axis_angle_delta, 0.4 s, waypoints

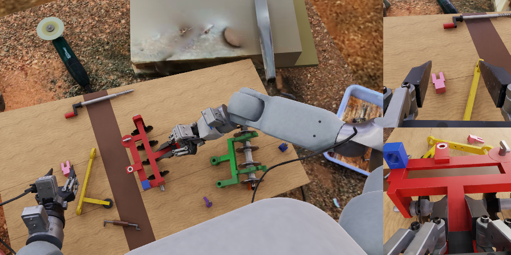R 373 9 204, 0 87 -50, 100 0 0, 18. L 414 269 254, 80 -16 -57, -19 -98 0, 55. Camera 101 9 1213, 30 -11 -95, -35 -94 0

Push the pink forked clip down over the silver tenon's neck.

right position: 0.0 0.0 0.0; rotation: -0.62 0.40 -0.67 0.1; gripper: 0.0
left position: -1.0 1.7 -7.9; rotation: 0.08 0.43 0.90 15.3; gripper: 5.6
